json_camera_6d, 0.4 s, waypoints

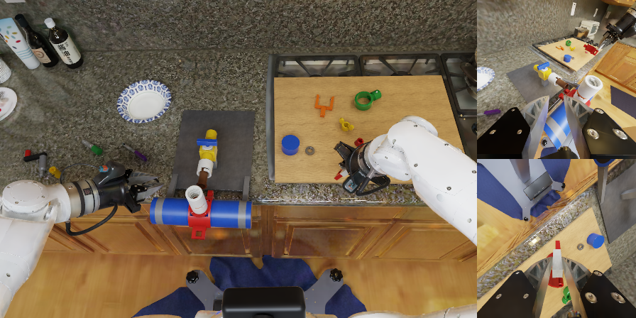R 283 30 943, -6 18 98, -77 -64 7, 14. L -203 55 926, 70 -16 69, 63 59 -50, 26. Camera 1031, -7 -48 -87
{"right": {"position": [0.283, 0.030, 0.943], "rotation": [-0.637, 0.751, -0.175, -0.769, -0.636, 0.068], "gripper": 0.014}, "left": {"position": [-0.203, 0.055, 0.926], "rotation": [0.326, -0.794, -0.513, 0.634, 0.587, -0.504], "gripper": 0.026}}

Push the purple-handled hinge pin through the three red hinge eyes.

{"right": {"position": [0.296, 0.082, 0.909], "rotation": [-0.575, 0.757, -0.310, -0.668, -0.653, -0.357], "gripper": 0.000}, "left": {"position": [-0.247, 0.000, 0.967], "rotation": [0.116, -0.936, -0.333, 0.883, 0.251, -0.396], "gripper": 0.026}}
